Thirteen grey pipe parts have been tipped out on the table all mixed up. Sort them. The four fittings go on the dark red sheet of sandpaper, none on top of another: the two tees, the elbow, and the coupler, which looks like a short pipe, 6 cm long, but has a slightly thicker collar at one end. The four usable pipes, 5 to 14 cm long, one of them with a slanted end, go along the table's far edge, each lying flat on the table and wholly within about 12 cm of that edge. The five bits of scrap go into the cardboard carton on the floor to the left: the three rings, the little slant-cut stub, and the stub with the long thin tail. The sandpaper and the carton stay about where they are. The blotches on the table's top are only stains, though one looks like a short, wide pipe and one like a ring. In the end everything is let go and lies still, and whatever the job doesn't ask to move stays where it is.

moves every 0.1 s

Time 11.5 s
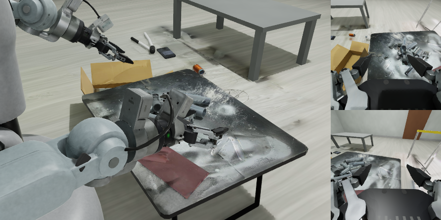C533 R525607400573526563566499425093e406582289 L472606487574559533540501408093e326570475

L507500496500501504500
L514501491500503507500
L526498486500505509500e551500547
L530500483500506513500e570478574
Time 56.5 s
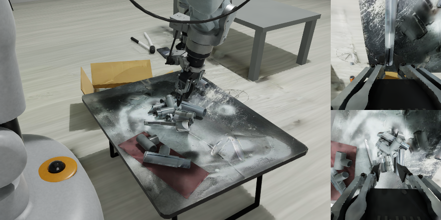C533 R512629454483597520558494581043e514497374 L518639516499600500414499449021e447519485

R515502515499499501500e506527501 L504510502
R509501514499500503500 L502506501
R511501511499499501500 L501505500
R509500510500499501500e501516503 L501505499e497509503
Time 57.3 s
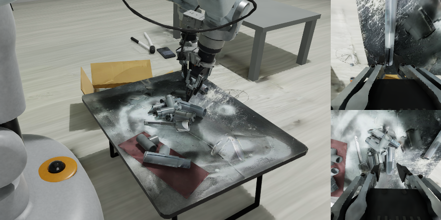C533 R518630461480596517556497583043e515509377 L519643517500600500414500450021e447524486

R505501505499499501500e501515502 L501503499
R502501503e502513499 L501502498
R500500503 L502501498
L502501499
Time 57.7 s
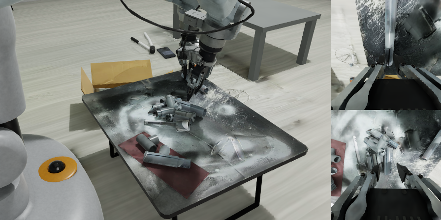C533 R518630462479596516554498584043e515512378 L518644517500600500414500450021e447524486

R502500499 L502501498
L502500498
L501500498
hold
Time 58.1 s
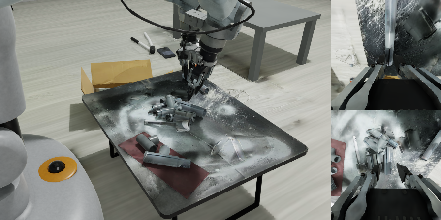C533 R519630462479596516555499584043e515512378 L519644516500600500413500450021e447525485

hold
hold
hold
R498512501 L500500501500501500514
R495523502500501500500 L500499500500501500512
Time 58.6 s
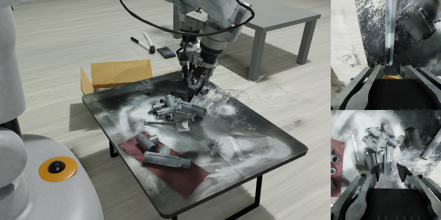C533 R519633462479596516555499583043e515515378 L519644516500600500413500451026e447525485

R493528503 L500499501500500500510
R494526504e499526502
R496520504e500525499 L500492500
R493514504 L500485500
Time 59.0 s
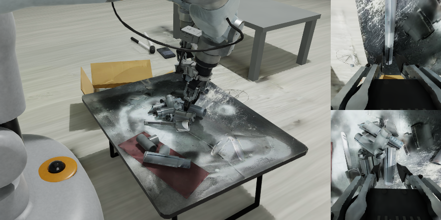C533 R516643463479597515555499583043e514523379 L519642516500600500413500451032e447523486

R498506502500500500470 L500474501
R500502502500500500470 L499469500
R499500502501500500478e501506496 L499467499e489478511
R499500501501500500484e502508494 L499467499e488481512
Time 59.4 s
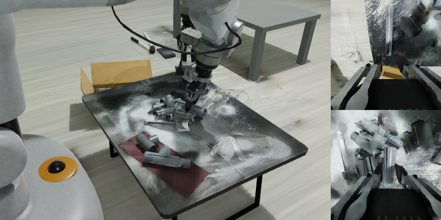C533 R517643464479597516556498583030e514525379 L519629517500600501413500451032e444514489

R497494500500500501484 L501481496
R496489501500500500484 L502494497
R500481501 L498502498
R500477501e505495490 L498501499
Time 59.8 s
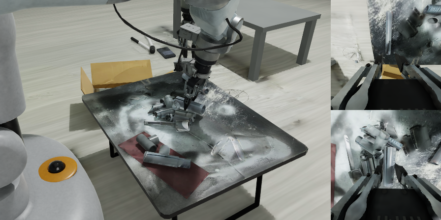C533 R516639463479597515556499583030e515523377 L519626516500600500413500451032e443511490

R501478501e505498490
R499482503
R499486501
R501487501
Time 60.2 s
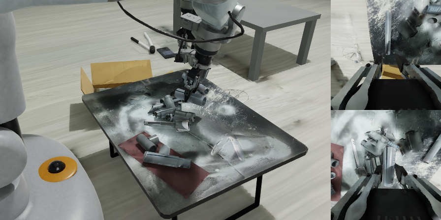C533 R516632464479597516556499583030e516521374 L519626516500600500413500451032e443511490

R501489501 Le497505503
R501490501e502503495 Le497505504
R500491501e502505494 L501501497
R499492501
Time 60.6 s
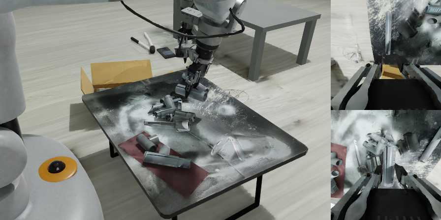C533 R516629464479597516556498583030e517521373 L519626516500600499413500451032e442512491

R499493501
R501495501
R501496501
R501498500
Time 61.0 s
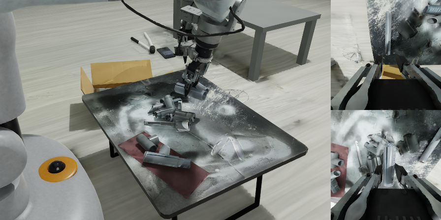C533 R516628464479597516556499583030e517521372 L519626516500600500413500451032e442512491

R501498501
R501498501
R501498501
hold
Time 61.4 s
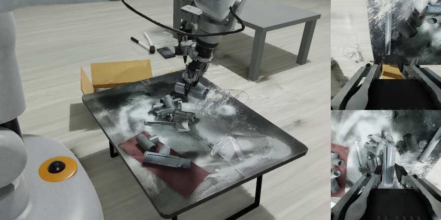C533 R516628464479597516556498583030e517521372 L519626516500600500413500451032e442512491

hold
hold
hold
R513502495500503500490 L496501489500498500487
R527503490499506500490 L493502477501497500487
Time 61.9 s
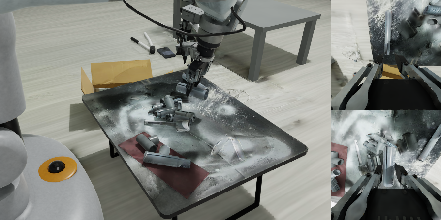C533 R519627463480597516558498582030e517521371 L518626515500600501415501448026e441511492

R536504487499509500490 L492502465500498500490
R536505487500509500490 L491502461499498501500
R536505486500509500490 L489502463499498501500
R523504491500506500490e502510492 L494501477e493496506
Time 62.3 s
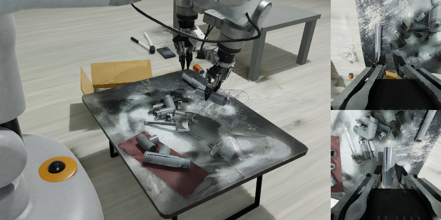C533 R532629458482597518567498574030e519523368 L515627502500600501417500445020e438505494

R523504492500506499490e501511493 L493501476499499500500e493497506
R527504492500508500490 L492502471499497499500
R536504487500509500490 L490503463499498500500
R524502491500506500490 L494501475
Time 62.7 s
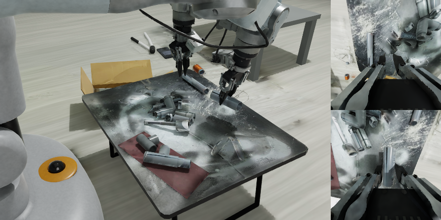C533 R543630454484597520574498567030e519526366 L512628491500600500419500442020e436503496

R523505492500507500490 L494501476500499500500
R527508491500510500490 L493500472500497499500e501488496
R535510487500512500490 L490501462499498500500e503486494
R523506492500507500490 L492501479
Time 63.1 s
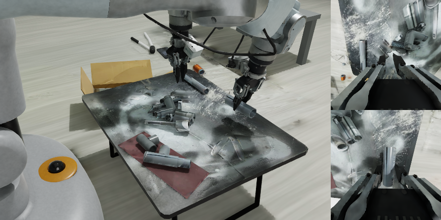C533 R553633450487597521582499558030e519529365 L510628480501600500421500438020e436500495

R517512495500506500490 L491502478500499501500
R514519496501507500490 L491502472500497500500
R516523494501507500490 L490502463499498500500e510483486
R511518496500505500490 L490502464500498500500e515476478
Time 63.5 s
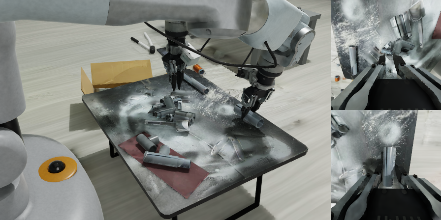C533 R559639448488597523586499550030e518533367 L507629469501600499425500434020e438497492

R505513500 L490501470502498500500
R500510503 L489502474501498500500
R500508502e497510501 L491502480
R501504501e498508500 L493502485e509487484
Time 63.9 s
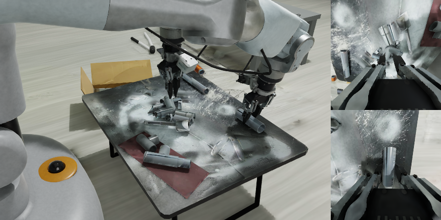C533 R560643448489597523587498550030e517536368 L504630458501600500427501432020e441492487

R498501502 L494501487501499500500e510486482
L495500490
L495501492500499501500
L497501492
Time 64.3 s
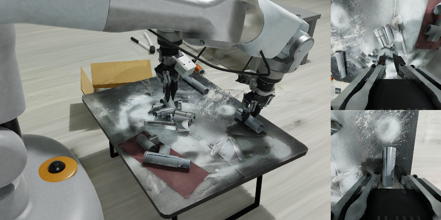C533 R559643448489597523587498549030e516537368 L502630455501600500428501431020e444489482

L499500492e507491486
L498501491e507489484
L497500495501500499500
L497501496
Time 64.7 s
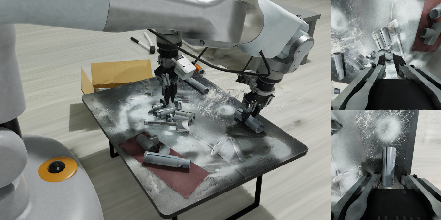C533 R559643448489597523587498549030e516537368 L502630451501600500428501430020e446487479

L497500497
Le503496494
Le503496494
hold
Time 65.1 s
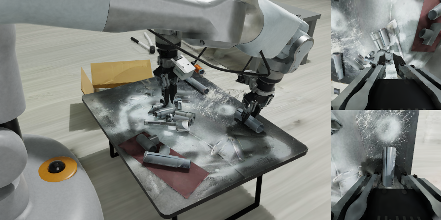C533 R559643448489597523587498549030e516537368 L502630451502600500428501430020e446486477

hold
hold
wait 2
R500500500500500500514 L500512499500501501500
R500499500500500500512 L500524499500502501500
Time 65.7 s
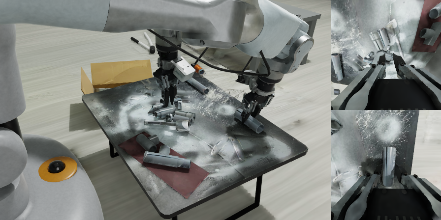C533 R559643448489597523587499549034e516537368 L501633450501600500428501431020e447487477

R500499501500500500509 L499529500
L500527502
R501491500 L501521502
R501484499 L501516501
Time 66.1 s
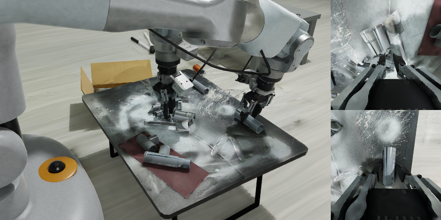C533 R559642448489597523587499549041e517536367 L501643450500600500427500432020e450495477

R502474498 L502508501500500500480
R502468497 L501503501500500500480e499506504
R502464498 L502500501500500500487e498503505
R501464498 L501500500500500500490
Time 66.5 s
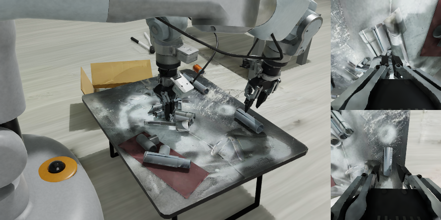C533 R560629446489597523587498549041e520529363 L501644451500600500427500432010e450496478

R500479499 L501494500500500500490
R500493500 L500489500500500500490
R498500499 L501480500
L500477500
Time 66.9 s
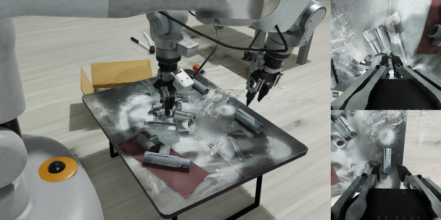C533 R561626446489597523587498549041e520527361 L501639451500600500427500432010e449493478

L501479500
L500484499
L500487499
L500489499
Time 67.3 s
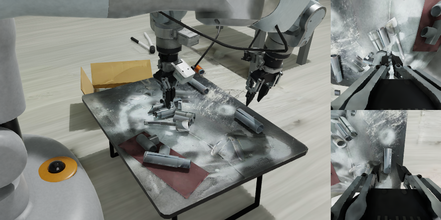C533 R560626446489597523587498549041e520527361 L501633451500600500427500432010e447488478

L500490500
L500491499
L500492500
L500492499e499490494
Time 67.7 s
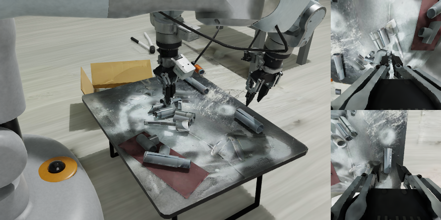C533 R560626446489597523587498549041e520527361 L501629451500600500427500432010e446485477

L500492500e499490494
L500496501
hold
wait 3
L493501513501497499490
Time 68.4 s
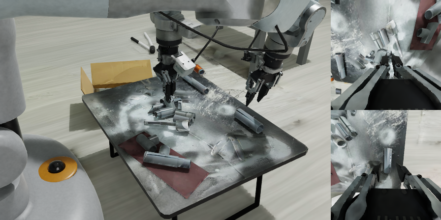C533 R560626446489597523587498549041e520527361 L501628451501600500427500431010e445483477

L486503527501493498490
L482504534501492498490
L482504532501493498490
L483503530501493498490
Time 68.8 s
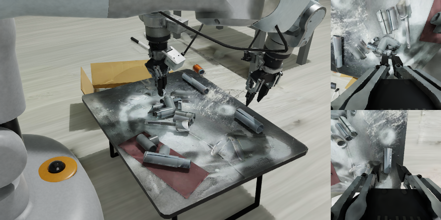C533 R560626446489597523587498549041e520527361 L495629464504600502435504424010e439482484

L489502520501495499490e493494504
L489502521501495499490e494494502
L487502527501494498490
L482503535501492499490
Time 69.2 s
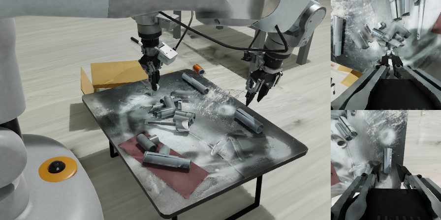C533 R560626446489597523587498549041e520527361 L490631475506600503442506419010e434481488

L488502521501495499490
L490502521501495498490
L487503526501494498490e490495506
L482503535501492498490e488495506
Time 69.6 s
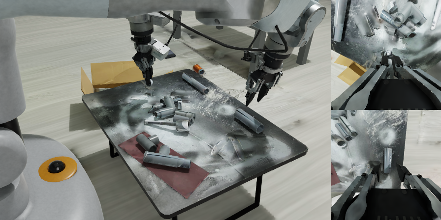C533 R560626446489597523587498549041e520527361 L485632485508600505450509414010e429480492

L489501522501496499490
L488502523501495499490
L488503527501494498490
L482504534501492498490
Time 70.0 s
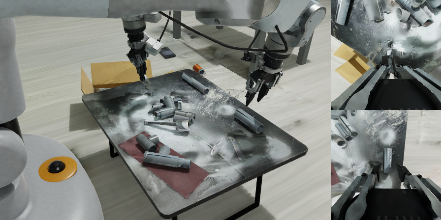C533 R560626446489597523587498549041e520527361 L479633496509599507457510410010e424480495

L490502522501495498490
L490501523501495498490e494497502
L488502527500494497490e491498505
L482503535501493498490
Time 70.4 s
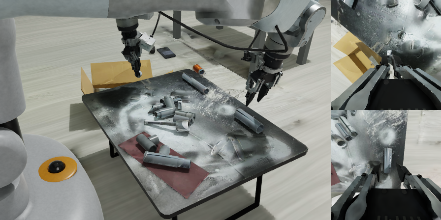C533 R560626446489597523587498549041e520527361 L474634506512599508465512407010e420480498

L489502524501495499490
L491501523501495498490
L489502528500494497490
L483503536501492498490
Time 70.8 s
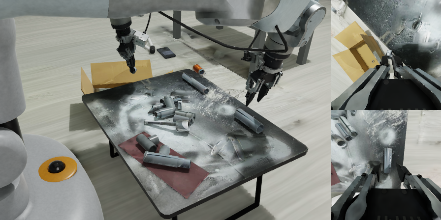C533 R560626446489597523587498549041e520527361 L469635517514599510473514405010e414481501

L490502524501495498490
L491503522501495498490e483508511
L488506528501493497490
L485508534500491497490
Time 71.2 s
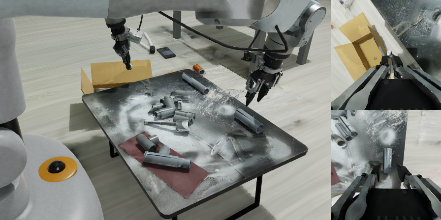C533 R560626446489597523587498549041e520527361 L464637528517598512483515403010e407484506

L490505523500495498490
L491507524501495498490
L489511527500493497490
L484514533500490497490e478519513
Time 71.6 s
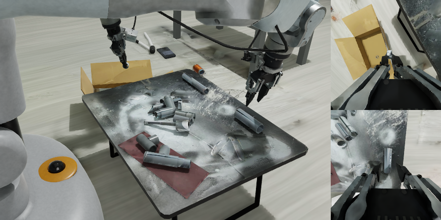C533 R560626446489597523587498549041e520527361 L460641538519597514492515401010e402489509

L489509523501494498490e483514510
L493511520501494497490
Re500495502 L494516524500492496490
Re500495502 L486521530500490496490
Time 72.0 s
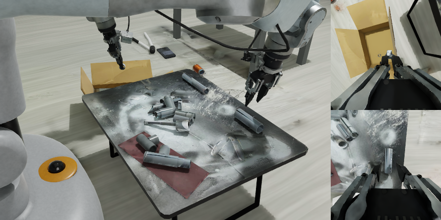C533 R560626446488597523587499549041e520526361 L455647548521596516504516401010e397496512

R502500500 L492513521500494497490
R492500505501500500494 L495516518500494497490
R483500507503501501494 L497522520500492496490
R479501505503501502500 L489528524500490497490
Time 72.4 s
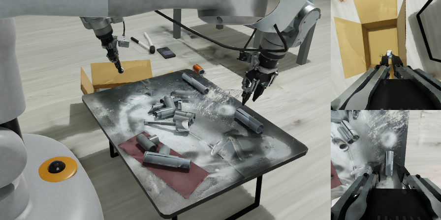C533 R557626447489596525588498548037e521526358 L452655555524595518515515402010e396504515

R486501502 L494517518501494497490e492521504
R479501505502501502500 L497519515501495497490e493523504
R471501507503502502500 L498527515500492496490
R464502507504501503500 L494532517499491496490
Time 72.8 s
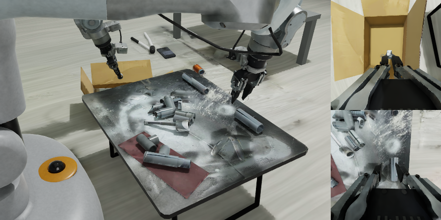C533 R548626450488595529589497546036e522526353 L450665561527594520526513404010e395515516

R474502505503500502500 L496520514500494497490
R475503504502500502500 L500521512501495497490
R470502506503501503500 L503528511500493496490
R463503506504501503500 L498535510499492497490
